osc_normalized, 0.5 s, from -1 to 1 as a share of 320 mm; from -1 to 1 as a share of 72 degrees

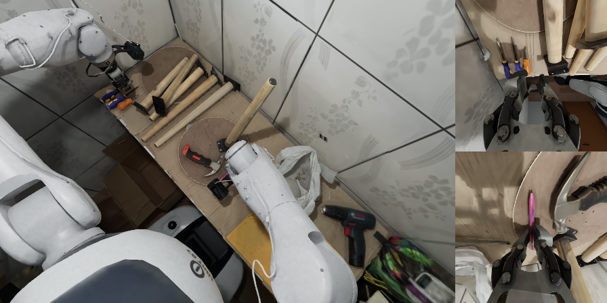R 369 143 28, 0 17 -99, 0 99 17, 7. L 273 635 131, 0 0 -100, 0 -100 0, 18. Camera 232 30 840, 20 21 -96, 73 -69 0

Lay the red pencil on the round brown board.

[0.000, 0.000, -0.001, 0.007, 0.001, 0.001, 0.59, 0.000, 0.000, 0.000, 0.000, 0.000, 0.000, 0.67]
